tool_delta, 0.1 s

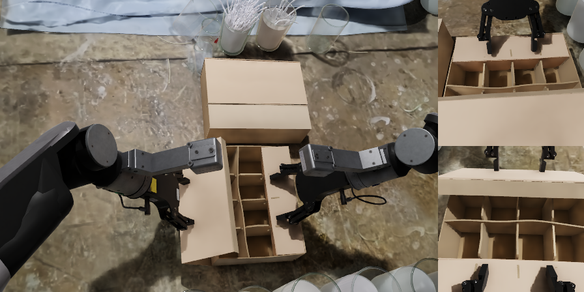R 251 776 278, -64 77 -7, -10 0 100, 70. L 77 790 263, 61 79 5, 9 0 -100, 69. Camera 859, 16 89 43, 99 -17 0

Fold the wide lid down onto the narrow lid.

R500500500500500500501 L506499501500501500501
